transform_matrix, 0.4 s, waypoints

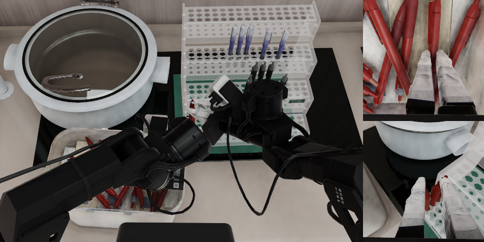R 448 -41 164, 57 74 -37, 79 -61 0, 20. L 303 34 137, 35 -2 -94, -7 -100 0, 8. Camera -1 -4 854, 52 -1 -86, 0 -100 2
right matrix: 0.220 0.794 0.566 0.448 0.292 -0.607 0.739 -0.041 0.931 0.003 -0.366 0.164; gripper: 0.020
left matrix: 0.935 -0.072 0.348 0.303 -0.069 -0.997 -0.021 0.034 0.348 -0.004 -0.937 0.137; gripper: 0.008

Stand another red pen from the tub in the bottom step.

right matrix: 0.223 0.796 0.564 0.447 0.297 -0.606 0.738 -0.043 0.928 0.003 -0.371 0.164; gripper: 0.021
left matrix: 0.934 -0.063 0.351 0.305 -0.059 -0.998 -0.022 0.035 0.352 0.000 -0.936 0.139; gripper: 0.000
